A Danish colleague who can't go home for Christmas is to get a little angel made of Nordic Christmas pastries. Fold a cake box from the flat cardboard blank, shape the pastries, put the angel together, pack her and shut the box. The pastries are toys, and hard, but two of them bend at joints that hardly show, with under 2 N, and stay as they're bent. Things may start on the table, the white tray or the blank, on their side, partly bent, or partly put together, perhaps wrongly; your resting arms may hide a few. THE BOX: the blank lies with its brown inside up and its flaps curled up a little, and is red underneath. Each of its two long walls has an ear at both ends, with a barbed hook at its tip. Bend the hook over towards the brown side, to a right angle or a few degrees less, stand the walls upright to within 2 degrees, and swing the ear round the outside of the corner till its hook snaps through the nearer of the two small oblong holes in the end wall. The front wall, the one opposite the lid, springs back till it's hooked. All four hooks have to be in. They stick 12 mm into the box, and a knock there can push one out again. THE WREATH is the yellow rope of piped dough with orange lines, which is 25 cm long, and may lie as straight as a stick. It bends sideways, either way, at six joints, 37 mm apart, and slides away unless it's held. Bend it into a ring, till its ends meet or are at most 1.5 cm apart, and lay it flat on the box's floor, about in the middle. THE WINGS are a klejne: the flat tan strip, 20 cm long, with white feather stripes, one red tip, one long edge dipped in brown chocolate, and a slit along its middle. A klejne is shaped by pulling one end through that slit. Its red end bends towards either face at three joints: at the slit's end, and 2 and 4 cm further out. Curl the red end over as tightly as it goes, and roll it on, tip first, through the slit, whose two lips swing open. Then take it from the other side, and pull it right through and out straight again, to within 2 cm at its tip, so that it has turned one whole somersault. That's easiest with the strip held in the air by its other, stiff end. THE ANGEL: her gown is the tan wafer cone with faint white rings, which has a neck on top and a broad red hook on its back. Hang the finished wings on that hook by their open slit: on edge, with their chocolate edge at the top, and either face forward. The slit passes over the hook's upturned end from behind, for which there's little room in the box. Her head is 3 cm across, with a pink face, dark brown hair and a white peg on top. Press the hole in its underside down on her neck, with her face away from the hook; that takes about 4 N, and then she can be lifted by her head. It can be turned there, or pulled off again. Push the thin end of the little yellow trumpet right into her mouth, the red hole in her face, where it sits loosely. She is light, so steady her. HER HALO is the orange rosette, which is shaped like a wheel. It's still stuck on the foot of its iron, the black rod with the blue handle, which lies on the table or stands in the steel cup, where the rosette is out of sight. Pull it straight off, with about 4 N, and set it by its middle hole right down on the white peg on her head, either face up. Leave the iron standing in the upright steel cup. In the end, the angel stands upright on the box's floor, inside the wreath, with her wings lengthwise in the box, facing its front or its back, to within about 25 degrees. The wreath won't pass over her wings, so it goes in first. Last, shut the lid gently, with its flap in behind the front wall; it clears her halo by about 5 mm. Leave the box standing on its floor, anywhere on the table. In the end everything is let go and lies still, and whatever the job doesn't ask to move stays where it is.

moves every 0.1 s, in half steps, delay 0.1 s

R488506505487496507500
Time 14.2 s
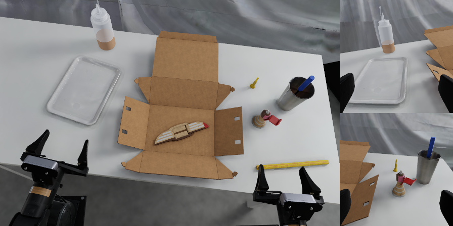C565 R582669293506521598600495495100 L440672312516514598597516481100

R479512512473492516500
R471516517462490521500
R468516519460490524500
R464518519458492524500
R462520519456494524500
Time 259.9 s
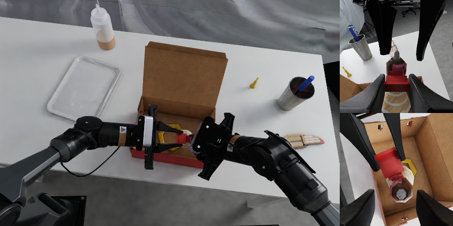C565 R525663307455582536541483590045 L517665309597526504496533406027

R503496512504508504500 L500494502
R503496512504508504500 L500494504
R503496512504508504500 L500494504
R503496512504508504500 L500494504
R503496512504508504500 L500494504
R503496512504506504500 L500494504
R503496512504506502500 L500494502
R503496510502506502500 L500494502
R503496508502506502500 L500496502
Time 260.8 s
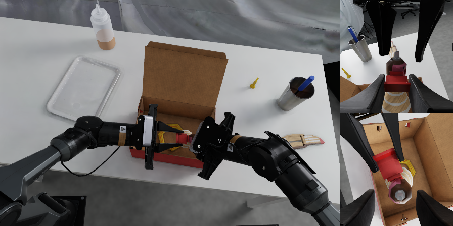C565 R525663307455582536542483589045 L517664310597525504496532405027

R503496508
R503496508
R503496508
R503496508
R503496508
R503496506
R502498504
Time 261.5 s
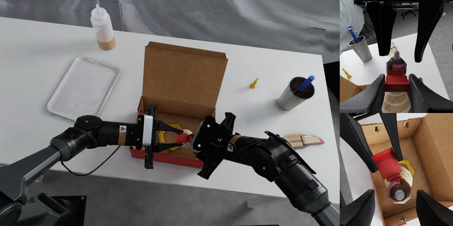C565 R525662308455581537543483589045 L517664310597525504496532405027

hold
hold
hold
R501506506
R501512508502504498500
R501516510
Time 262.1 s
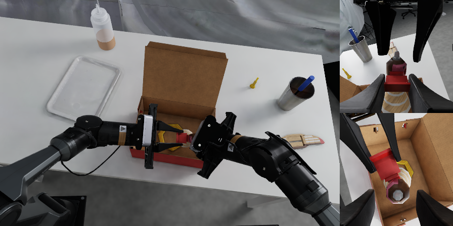C565 R525662308455581539544482588045 L517664310597525504496532406027

R499520508500504498493
R497522506500500498493
R494522505
R494518505
R494514503
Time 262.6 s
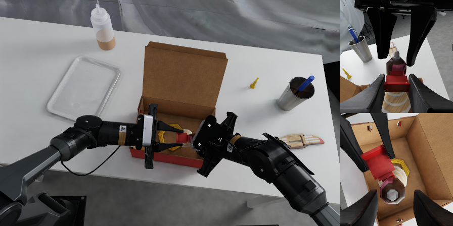C565 R526664310457580541546480586039 L517664310597524504496532405027

R496512500
R496512500
R496512500
R496512500
R496510500
R496510500
R496508500
R496508498
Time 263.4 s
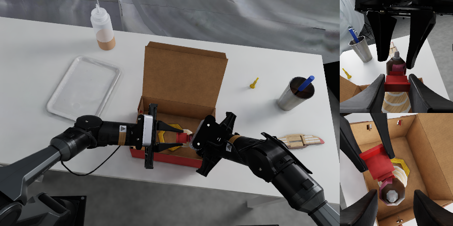C565 R526665310457580541546480587039 L517664310597524504496532405027

R496506498
R498504500
R498504500
R498504500
R498504498
R498504500
R498504500
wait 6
